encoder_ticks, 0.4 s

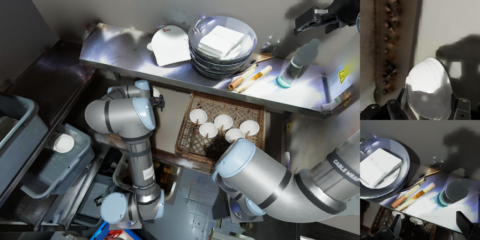R joints 44 -102 42 -53 -69 -43, 373 -356 746, 51 -1 -86, 2 -100 3, 88. L joints -87 -126 -92 -177 -85 -87, 730 189 44, 82 -4 -57, -57 3 -82, 68. Camera -86 38 1063, 51 -3 -86, -5 -100 0
2550,888,2527,1445,1264,1557,88,1063,609,1002,39,1083,1061,68

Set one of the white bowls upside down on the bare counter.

2550,888,2527,1445,1264,1557,88,1066,636,944,66,1084,1064,68
